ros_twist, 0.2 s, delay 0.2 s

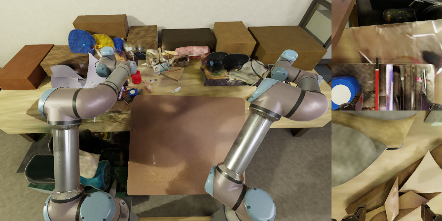R 741 -660 77, 10 0 -99, -1 -100 -1, 88. L 784 384 80, 0 0 -100, 10 100 0, 88. Camera -108 36 922, 63 1 -78, -1 -100 -2

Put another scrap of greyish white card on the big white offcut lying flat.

right_twist: {linear: {x: 0.000, y: 0.000, z: 0.000}, angular: {x: 0.00, y: 0.00, z: 0.00}}
right_gripper: {position: 0.088}
left_twist: {linear: {x: 0.008, y: -0.015, z: -0.001}, angular: {x: 0.00, y: -0.02, z: -0.03}}
left_gripper: {position: 0.087}
